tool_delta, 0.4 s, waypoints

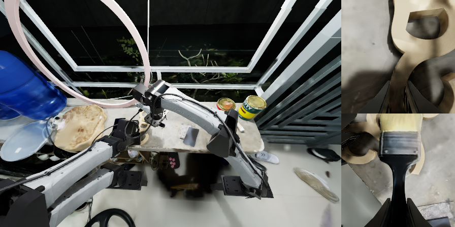R -89 483 285, -16 98 12, 58 -1 82, 19. L -225 605 258, 2 86 51, 100 0 -3, 19. Camera 619, -2 82 58, 100 3 0

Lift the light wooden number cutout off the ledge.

R485491547500500500481 L500500500500500500481
